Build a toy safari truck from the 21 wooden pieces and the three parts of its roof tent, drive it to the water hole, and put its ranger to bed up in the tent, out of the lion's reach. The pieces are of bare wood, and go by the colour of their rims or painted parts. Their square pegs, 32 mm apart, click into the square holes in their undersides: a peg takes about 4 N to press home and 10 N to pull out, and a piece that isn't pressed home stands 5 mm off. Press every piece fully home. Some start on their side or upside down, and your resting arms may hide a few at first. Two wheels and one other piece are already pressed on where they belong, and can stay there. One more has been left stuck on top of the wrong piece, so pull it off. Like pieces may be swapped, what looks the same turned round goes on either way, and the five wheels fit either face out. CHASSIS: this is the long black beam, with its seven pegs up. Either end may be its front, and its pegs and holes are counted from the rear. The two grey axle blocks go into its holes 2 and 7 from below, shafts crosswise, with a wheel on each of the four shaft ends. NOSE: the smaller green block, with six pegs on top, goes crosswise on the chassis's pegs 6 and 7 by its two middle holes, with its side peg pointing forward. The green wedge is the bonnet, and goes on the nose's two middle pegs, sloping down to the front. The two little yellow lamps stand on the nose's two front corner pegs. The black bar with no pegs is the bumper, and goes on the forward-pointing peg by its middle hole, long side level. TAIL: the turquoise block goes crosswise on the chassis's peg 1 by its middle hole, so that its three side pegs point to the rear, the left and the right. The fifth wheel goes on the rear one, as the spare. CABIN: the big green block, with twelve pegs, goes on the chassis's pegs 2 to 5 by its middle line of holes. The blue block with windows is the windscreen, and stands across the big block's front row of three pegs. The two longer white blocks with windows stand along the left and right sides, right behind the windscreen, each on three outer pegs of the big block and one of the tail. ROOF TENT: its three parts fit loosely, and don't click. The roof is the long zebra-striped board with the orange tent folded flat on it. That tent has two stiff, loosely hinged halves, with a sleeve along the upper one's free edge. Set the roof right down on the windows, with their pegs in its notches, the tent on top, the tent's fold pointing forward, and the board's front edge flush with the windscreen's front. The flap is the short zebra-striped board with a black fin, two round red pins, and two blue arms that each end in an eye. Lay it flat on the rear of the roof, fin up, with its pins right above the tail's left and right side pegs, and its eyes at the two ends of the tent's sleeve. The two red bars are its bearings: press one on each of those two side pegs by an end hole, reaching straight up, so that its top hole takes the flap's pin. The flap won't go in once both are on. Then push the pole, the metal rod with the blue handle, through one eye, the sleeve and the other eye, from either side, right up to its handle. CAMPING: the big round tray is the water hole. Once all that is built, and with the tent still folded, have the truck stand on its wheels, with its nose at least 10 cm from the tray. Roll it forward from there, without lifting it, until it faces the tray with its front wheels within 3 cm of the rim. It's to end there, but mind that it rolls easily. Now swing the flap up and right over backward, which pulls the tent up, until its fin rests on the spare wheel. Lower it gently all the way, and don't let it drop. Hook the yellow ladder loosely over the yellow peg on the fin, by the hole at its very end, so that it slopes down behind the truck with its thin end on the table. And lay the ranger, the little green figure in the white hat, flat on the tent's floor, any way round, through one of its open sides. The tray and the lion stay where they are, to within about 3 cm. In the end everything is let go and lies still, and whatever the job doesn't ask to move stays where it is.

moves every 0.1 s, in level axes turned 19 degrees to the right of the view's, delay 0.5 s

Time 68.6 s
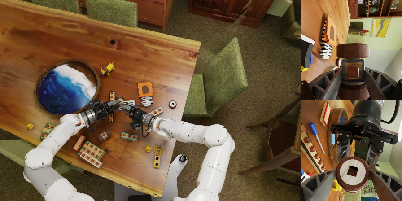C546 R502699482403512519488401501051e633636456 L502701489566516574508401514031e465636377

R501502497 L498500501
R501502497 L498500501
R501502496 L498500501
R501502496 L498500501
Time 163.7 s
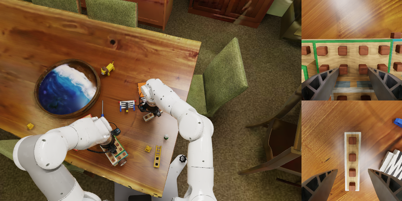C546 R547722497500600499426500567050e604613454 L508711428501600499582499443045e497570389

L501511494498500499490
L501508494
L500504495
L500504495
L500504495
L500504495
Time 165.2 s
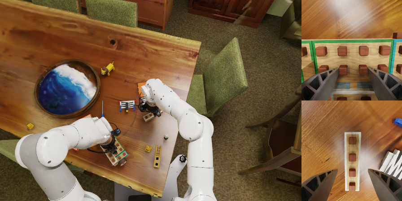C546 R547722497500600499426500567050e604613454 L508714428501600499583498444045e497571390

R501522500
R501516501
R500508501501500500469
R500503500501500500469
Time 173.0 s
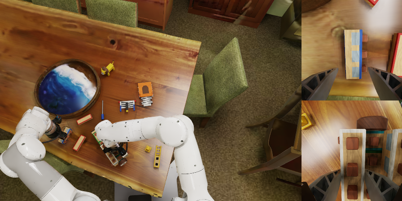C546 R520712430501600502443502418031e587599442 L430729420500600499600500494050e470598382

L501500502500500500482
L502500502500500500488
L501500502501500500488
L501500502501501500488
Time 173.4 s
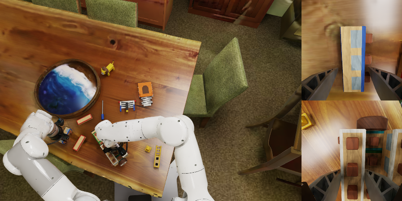C546 R520712430501600502443502418031e587600443 L430734419500600499600500494038e469601383

hold
hold
hold
hold
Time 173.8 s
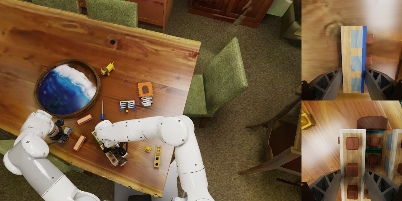C546 R520712430501600502443502418031e587600443 L430734420500600499600500494031e469602384

R500500500500500500514 L500492500
R500500500500500500514 L500484500
R500491500500500500510 L507472508504496496490
R500482500 L515464514508493492490
R498475501500504502500 L529466529512491489490
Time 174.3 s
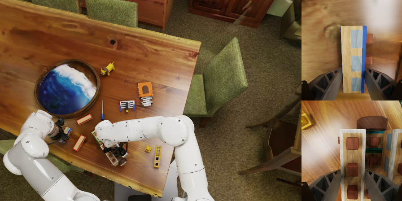C546 R520712430501600502443502418033e587600443 L430733420500600499600500493031e469600383

R498474503499507503500 L542472539513489486490
R500472517497518508514 L550477546512490485490
R501470531496528512514 L549479548512491486490
R503469549492536513507 L550482548511491486490
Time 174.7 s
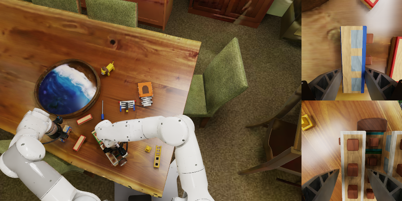C546 R520709430502600502443502418044e589598443 L433723423505600506600495498031e469596379

R503469558488541515500 L549483547510491486490
R503471569486543515500 L550485548509492486490
R503474569484541514500 L550486547509493486490
R501478571481540513500 L550486547508494487490e498511508
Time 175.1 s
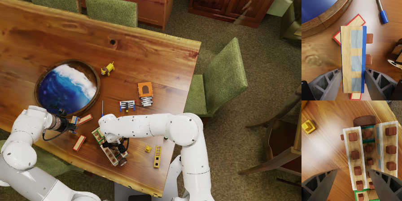C546 R520698437491600499424493435057e600593446 L452713441523594525596474510031e469592374

R500480573478540513500e520517507 L550485548508494487490e500511511
R498484571475540512500e508522507 L551484549508494486490
R497489570473540511500 L551486547507495487490
R494498549476532509500 L547485545506495488490
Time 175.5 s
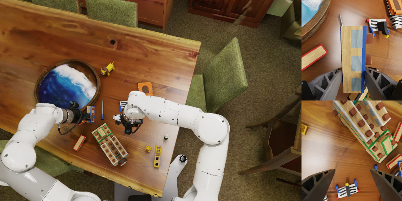C546 R521686462467594491406467493058e619595452 L472706461537583542587453517031e468594375

R490504531481524507500 L543485543505496489490
R487508511489512504500 L531489532504497492490
R489509503497503502500 L520492520503498495490
R492503500 L507497509
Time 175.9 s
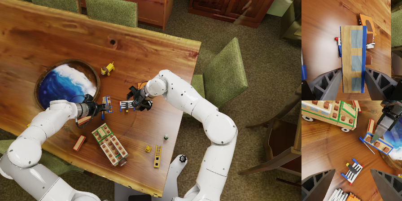C546 R520680489444581483428463558058e625603455 L493700481547569554574435518031e469598381

R496499501 L502498504
R498497502 L499499502
R498497500
R498498500
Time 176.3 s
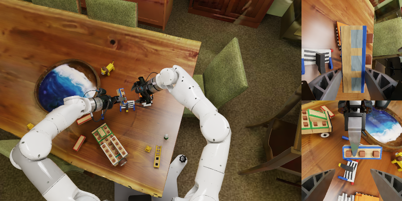C546 R516683496436575482444471578058e622611457 L506696494553560560565426518031e472601387

R498498500
R499498500
hold
hold
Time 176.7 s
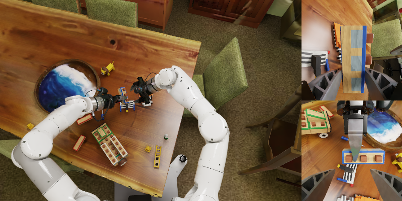C546 R516683496435574482444470578058e621612457 L506695495553560561564425518031e472601388

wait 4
R493501501
R486503501502500500500
R483511497
R485517497
R489517497
R493513499
R497508500500500499475
R500505500500500499475
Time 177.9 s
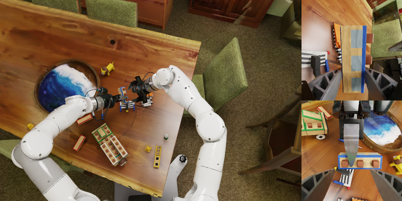C546 R511684496435574484445468577058e618613457 L507695495553560561564425518031e472601388

R501503501500501499486
R501502501500501499488
R501502501500500500488
R501502501500500500488
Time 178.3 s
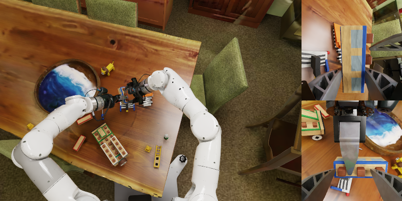C546 R507689495435574483444469577046e614615457 L506695495553560561564425518031e472601388

R501502501
R501502501
R501501501
hold
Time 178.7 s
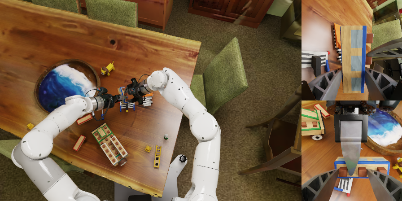C546 R507689495435574483444469577045e614616457 L506695495552560561564425518031e472601388

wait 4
L501500500500501500514
L501500500500501500514
L500501500500500500511
R498498499 L497502500
R499498498 L498502500
R499498498 L498501500
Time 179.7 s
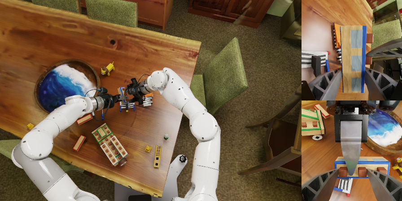C546 R507690495436575483445469577045e614616457 L507695495553559560564425517038e472601388

R499498499
L494496495
L490491491
R504494500501499500490 L482484481497498502500
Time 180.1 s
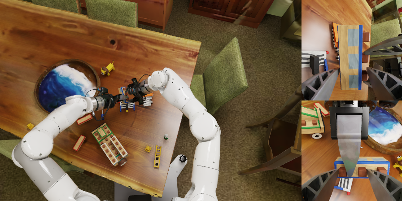C546 R508690495436575484445469578045e614616457 L507695495553559560564425517045e472601388

R509489501502498499490 L475479474494496503500
R511486492511488496490 L460486470490492506492
R509485481520478493490 L449497465486489508492
R501486462524470491490 L444504465486488509495e494491470
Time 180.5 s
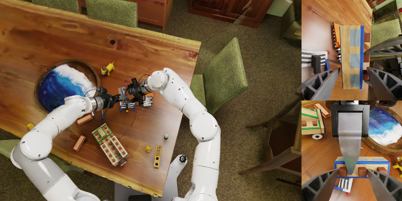C546 R507689495435575484445469577045e614615457 L505694493553560560564425517045e471599385

R497490450525466489490 L442508467488487509500e494496475
R492494439523462488490 L444510469489487508500
R491496439521461487490 L444512469489488508500
R490500440519461486490 L441514470490487509500
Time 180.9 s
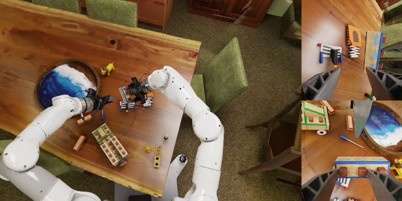C546 R511684492442580486431461561045e615608455 L489689480541573555568435535038e469593374

R488502441517460486490 L439514470491486510500e496504489
R487505443514459486490 L440515470492487510500e494508489
R487507446512459486490e450495469 L442515472493487509500
R489514457509461486490e452507471 L441516472493487509500
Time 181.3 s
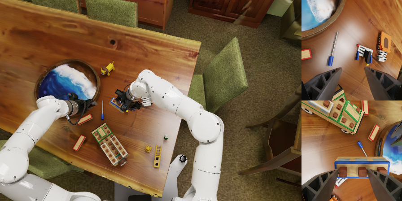C546 R508680467466594491406466494045e605594449 L461694465518587546566455560038e468590366

R491520467508462486490 L441517471494487510500
R494524484504479492490 L441517471495488510500e492517494
R496525495501494498490 L442518470495488510500e490522493
R501521504e500522511 L441517472496487510500
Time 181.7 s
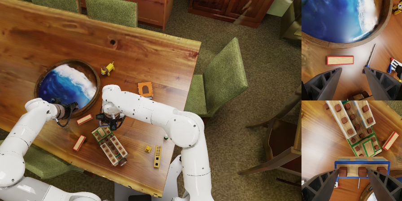C546 R504682446487599496420487441045e590591440 L440700454499593537559470575038e466592363

R501518500e501521511 L442515474497488510500
R500509497 L441516471497489510500
R500503499 L441516471497489510500e494525503
L444513473498490510500e494528502
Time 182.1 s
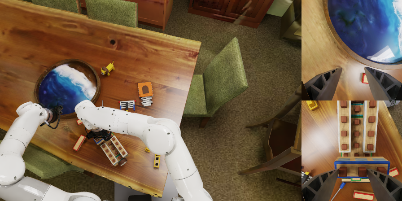C546 R501690438500600501444501417045e577596433 L415708441480594527547485587038e464596363

L448511476499491509500
Re502507504 L463507484499494507500
Re502507504 L476503491500497504500
L489500499e498509497
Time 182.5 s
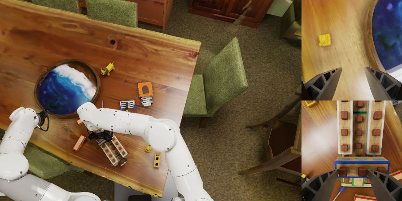C546 R501695437501600501444501417045e577602436 L391715428462591517534496594038e462604365

L496499500e498505495
L500498503
L500498502
L500499502
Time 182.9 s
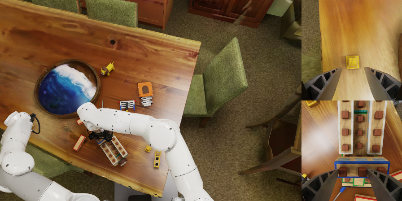C546 R501695437501600501444501417045e577603436 L374719420452587512525501597038e461612367

L500499501
hold
hold
hold
